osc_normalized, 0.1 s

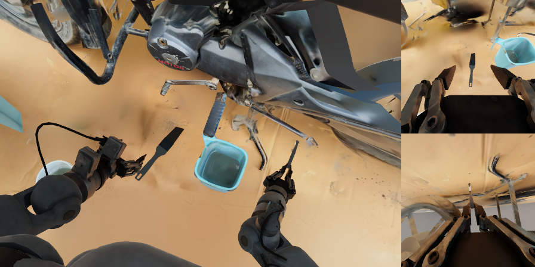R 469 -134 110, 83 -11 -54, 16 99 4, 10. L 320 290 239, 68 -12 -72, -18 -98 0, 79. Camera 113 10 1214, 31 12 -94, 37 -93 0

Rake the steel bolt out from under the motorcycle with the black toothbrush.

[-0.004, -0.007, 0.007, 0.000, 0.000, 0.000, 1.00, 0.000, 0.000, 0.000, 0.000, 0.000, 0.000, -0.57]
